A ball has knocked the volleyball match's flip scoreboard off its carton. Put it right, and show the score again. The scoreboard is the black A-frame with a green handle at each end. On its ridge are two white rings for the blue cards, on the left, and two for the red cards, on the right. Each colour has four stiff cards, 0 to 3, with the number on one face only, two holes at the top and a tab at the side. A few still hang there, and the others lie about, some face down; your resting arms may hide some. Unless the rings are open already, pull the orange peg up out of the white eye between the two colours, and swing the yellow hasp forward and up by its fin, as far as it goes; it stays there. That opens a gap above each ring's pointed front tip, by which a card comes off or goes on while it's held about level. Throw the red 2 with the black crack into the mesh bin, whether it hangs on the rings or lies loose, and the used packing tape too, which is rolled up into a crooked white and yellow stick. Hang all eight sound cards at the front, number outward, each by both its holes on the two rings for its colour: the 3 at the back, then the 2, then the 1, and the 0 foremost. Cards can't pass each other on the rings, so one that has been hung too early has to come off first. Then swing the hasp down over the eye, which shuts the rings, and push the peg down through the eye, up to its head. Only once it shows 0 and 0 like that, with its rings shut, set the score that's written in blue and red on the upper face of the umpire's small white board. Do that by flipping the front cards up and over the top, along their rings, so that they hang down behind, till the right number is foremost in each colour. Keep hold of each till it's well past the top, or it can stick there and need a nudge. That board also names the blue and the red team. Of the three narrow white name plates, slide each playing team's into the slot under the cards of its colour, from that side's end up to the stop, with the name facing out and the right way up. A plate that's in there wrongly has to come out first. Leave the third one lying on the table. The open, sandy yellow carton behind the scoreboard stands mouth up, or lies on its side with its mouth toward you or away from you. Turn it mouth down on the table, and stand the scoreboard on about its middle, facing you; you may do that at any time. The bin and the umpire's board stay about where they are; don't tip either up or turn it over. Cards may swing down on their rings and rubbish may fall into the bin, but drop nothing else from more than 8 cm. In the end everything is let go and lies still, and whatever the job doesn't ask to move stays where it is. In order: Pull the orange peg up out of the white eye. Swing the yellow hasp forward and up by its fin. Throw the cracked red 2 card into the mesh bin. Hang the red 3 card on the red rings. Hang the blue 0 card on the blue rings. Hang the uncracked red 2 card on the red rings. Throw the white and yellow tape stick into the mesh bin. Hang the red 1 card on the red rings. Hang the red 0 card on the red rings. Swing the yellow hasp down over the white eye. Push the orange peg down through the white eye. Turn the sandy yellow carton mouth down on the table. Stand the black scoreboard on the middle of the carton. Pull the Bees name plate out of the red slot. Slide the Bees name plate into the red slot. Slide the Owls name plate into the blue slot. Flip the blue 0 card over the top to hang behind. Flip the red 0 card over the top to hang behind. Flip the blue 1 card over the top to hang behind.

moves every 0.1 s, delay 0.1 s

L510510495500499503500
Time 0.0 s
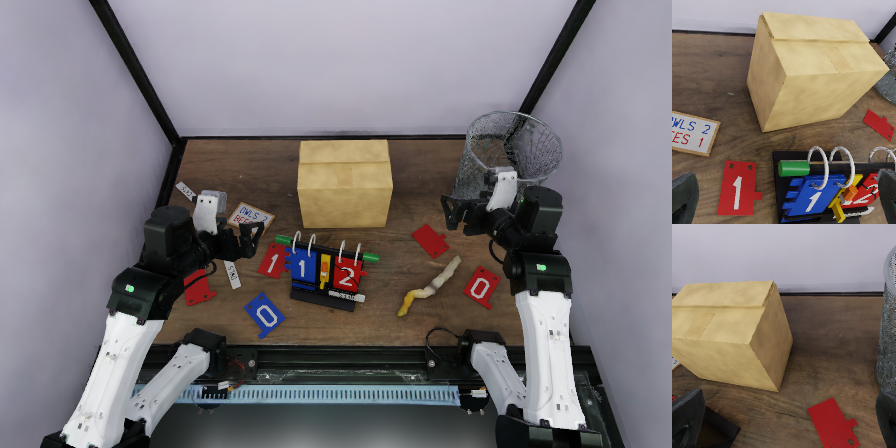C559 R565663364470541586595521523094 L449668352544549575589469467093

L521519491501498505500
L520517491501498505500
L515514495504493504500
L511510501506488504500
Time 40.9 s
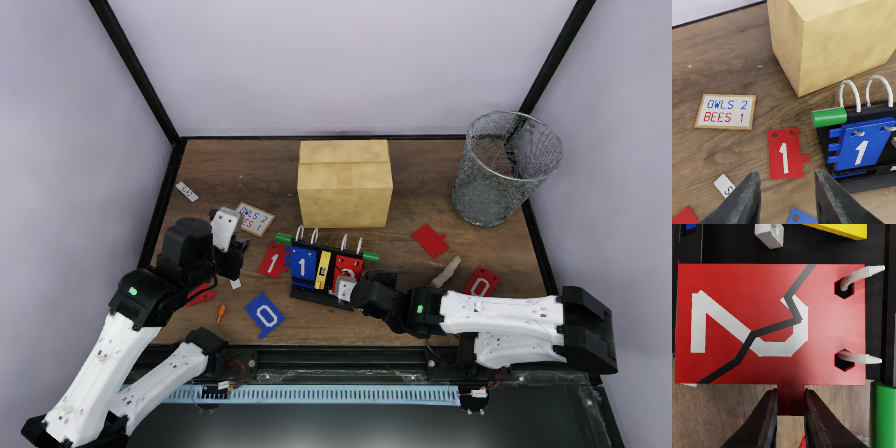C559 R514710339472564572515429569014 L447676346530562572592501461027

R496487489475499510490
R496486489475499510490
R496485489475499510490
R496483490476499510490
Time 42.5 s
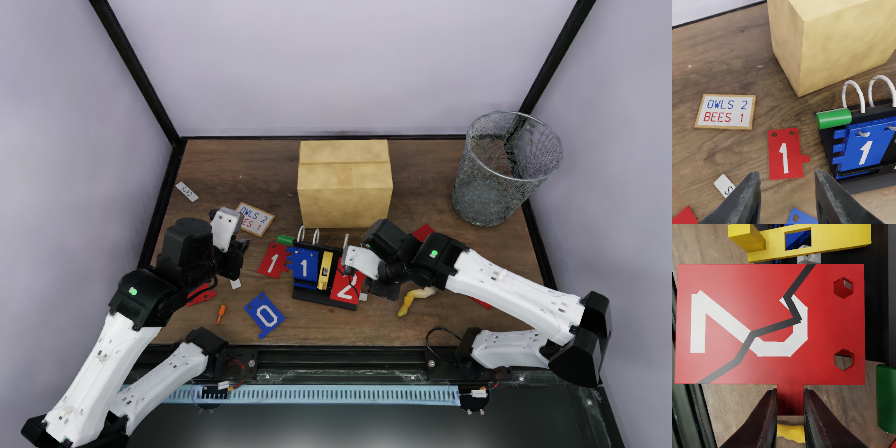C559 R515700331463590523525486596014 L447676346530562572592501461027

R487483489500499507490
R487483490501499507490
R488484493501499507490
R490484496501499507490
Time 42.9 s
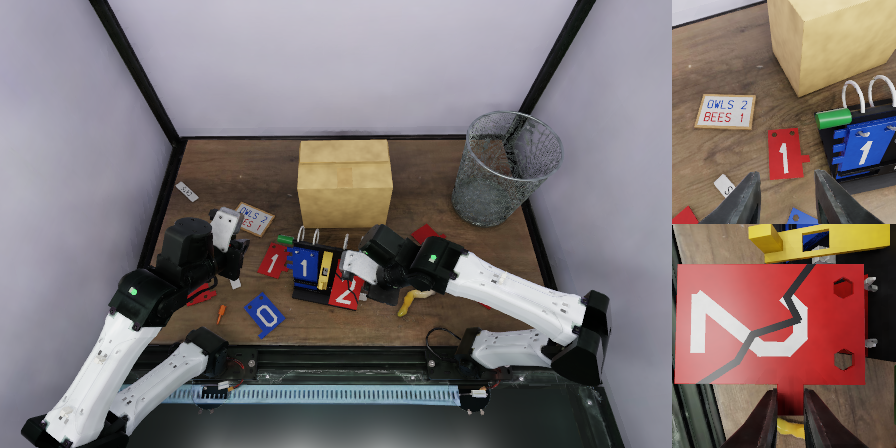C559 R514699329463590523525486596014 L447676346530562572592501461027

R490484498501499508490
R490484498501499508490
R490484498501499508490
R490485498501499507490
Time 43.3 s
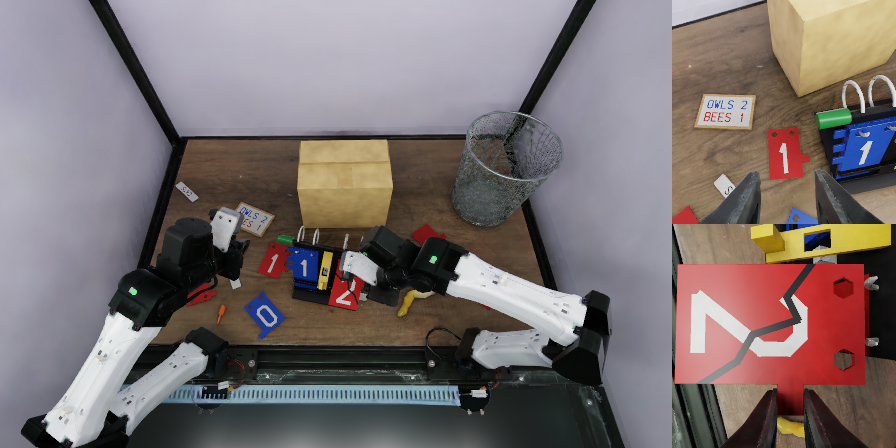C559 R514699329463590523525486596014 L447676346530562572592501461027

R490486498501498507490
R491490498500498506490
R493495499500499504490
R495498499
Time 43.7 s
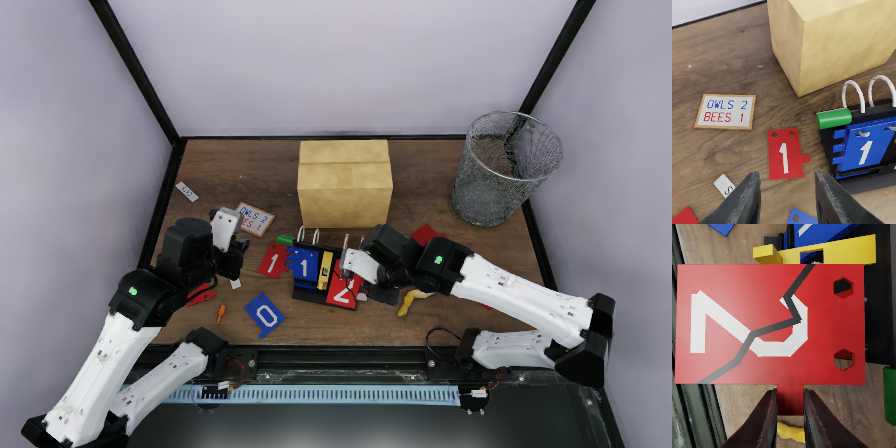C559 R513696329459588524526486596014 L447676346530562572592501461027

R496499500
R498500500
hold
hold
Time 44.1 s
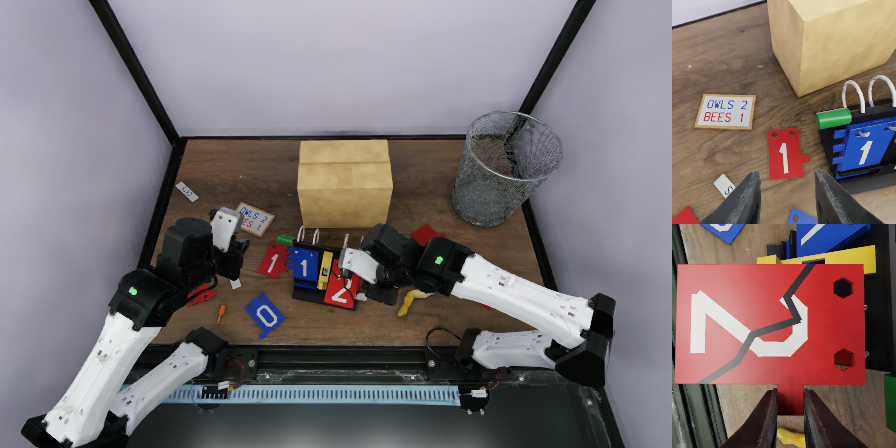C559 R512695328457587524525486596014 L447676346530562572592501461027

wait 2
R508489503501503501490 L492510500496496500500
R516478505502505503490 L484520500493493500500
R526470510503509504490 L476530500489490500500
R536468514503512504490 L471536499487488500500
R540474516502513502490 L473536497486489500500
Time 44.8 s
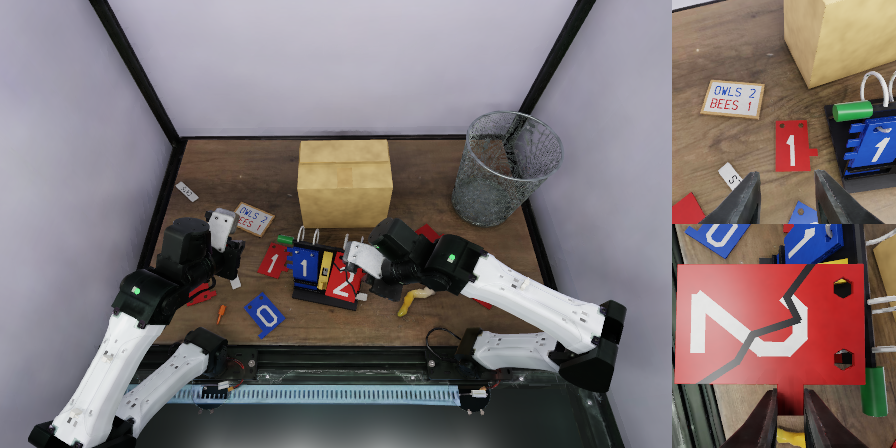C559 R514688330454584529530485594014 L442681347525566571595499468027

R541483518500514500490 L475536496486491500500
R541489520498513498490 L476536496486492501500
R542492521498513498490 L476537496486492501500
R531495513498508498490 L484529496488495501500
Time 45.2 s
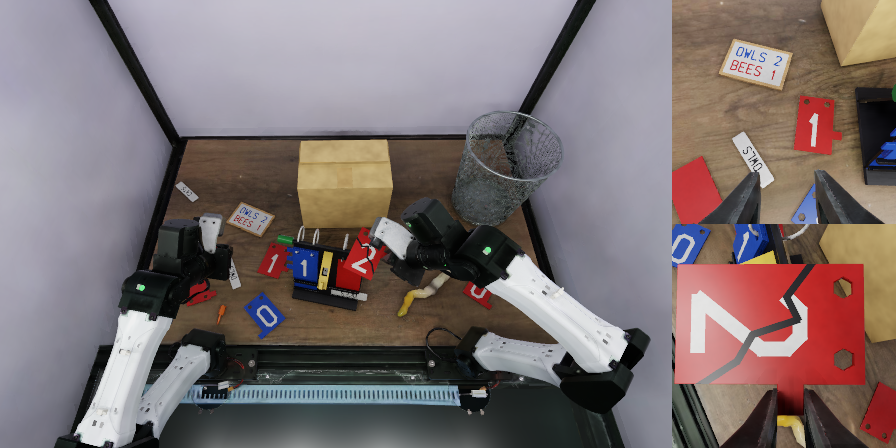C559 R526680338456581539548485587014 L433691347515574566598495483027

R530496512498507498490 L484529496488495501512
R530495514499507498490 L482530497488495501512
R537493521499511499490 L476536497487492501508
R528496515499507498490 L481529497489494501500
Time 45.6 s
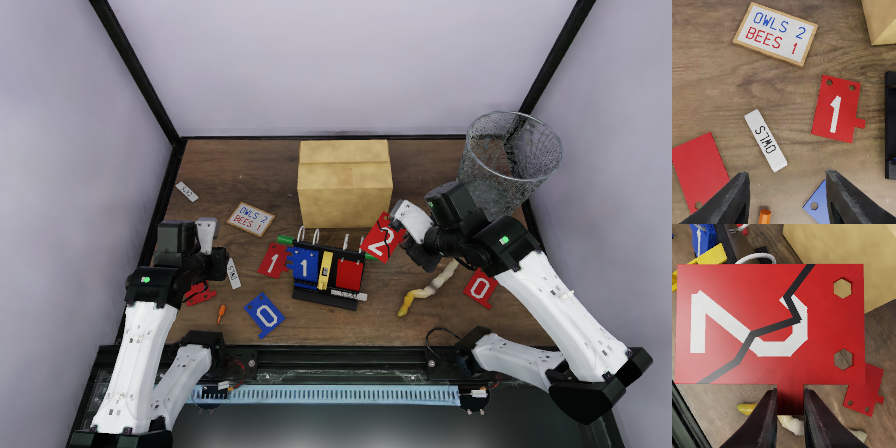C559 R537676346461580546561485578014 L426701347508582557600494494039

R527497514498507499490 L482526498490495500522
R528498516497507499490 L481525500491494500522
R535497523497511499490 L476531501489492500513
R527499517497507499490 L482525501491494500500
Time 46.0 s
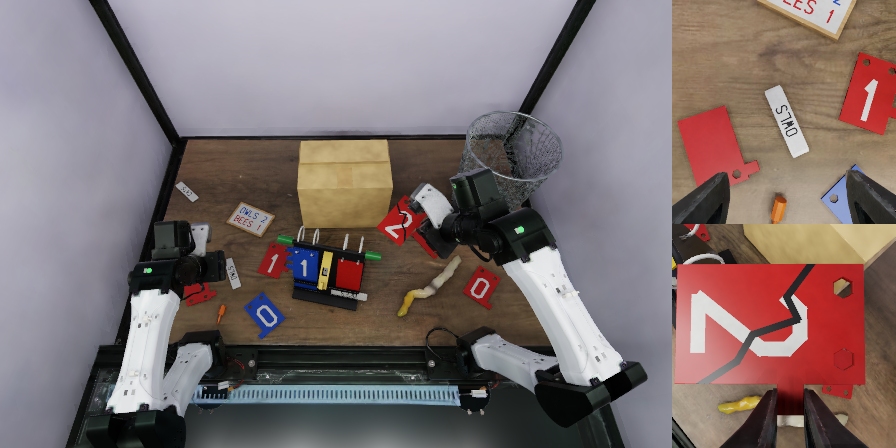C559 R545673351465579550569486571014 L420708346504587549600494503060

R525499515497506499490 L482524501492495500519
R527498516497506500490 L480524501493494501519
R534496521497510500490 L475529500491491501512
R525498516498507500490 L481524500492494501500
